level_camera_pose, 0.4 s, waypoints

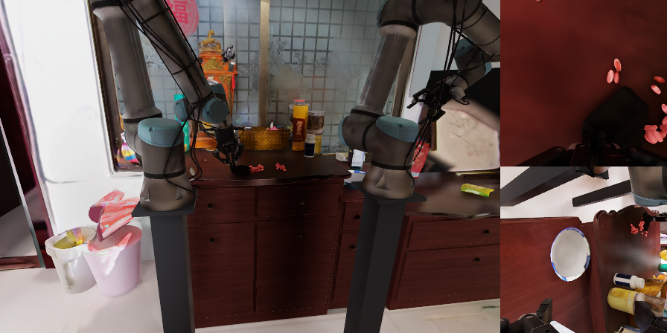R 725 121 1140, -74 67 6, -67 -74 6, 88. L -66 310 967, 21 97 7, 92 -22 32, 9. Camera 445, 0 30 95, 100 -1 0
R681530535426567506433426506088 L484578492521597507592478532009

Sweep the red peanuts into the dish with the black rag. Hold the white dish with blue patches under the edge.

L492578490520598510587478544000
